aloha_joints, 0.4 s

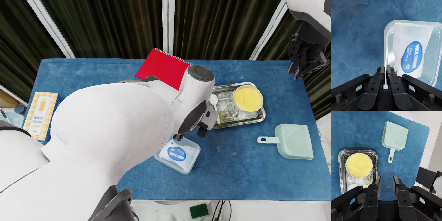R joints -11 14 10 -95 -8 93 28, 560 -298 325, -27 -9 -96, -91 -29 28, 22. L joints -27 19 -3 -129 -1 136 39, 416 4 70, -21 8 -97, -90 37 22, 3. Camera 181 35 842, 39 4 -92, 10 -100 0
[-0.472, 0.334, -0.048, -2.256, -0.022, 2.368, 0.674, 0.03, -0.194, 0.237, 0.172, -1.663, -0.133, 1.626, 0.480, 0.26]

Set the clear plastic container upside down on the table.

[-0.472, 0.232, -0.051, -2.270, -0.025, 2.276, 0.675, 0.00, -0.194, 0.237, 0.172, -1.663, -0.133, 1.626, 0.480, 0.26]
